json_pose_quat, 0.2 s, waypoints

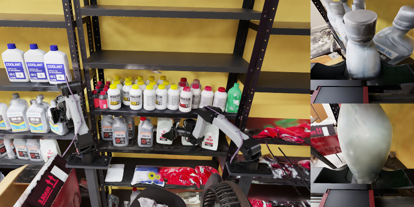R 423 13 103, 30 95 -3, 95 -30 -1, 58. L 349 714 254, 57 81 -13, 82 -57 -2, 64. Camera -806 45 986, 88 3 -47, 4 -100 2
{"right": {"position": [0.423, 0.013, 0.103], "rotation": [0.415, -0.579, -0.422, -0.561], "gripper": 0.058}, "left": {"position": [0.349, 0.714, 0.254], "rotation": [0.313, -0.670, -0.340, -0.581], "gripper": 0.064}}

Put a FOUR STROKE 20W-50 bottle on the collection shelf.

{"right": {"position": [0.422, 0.013, 0.104], "gripper": 0.020}, "left": {"position": [0.357, 0.716, 0.281], "rotation": [0.312, -0.640, -0.327, -0.621], "gripper": 0.023}}
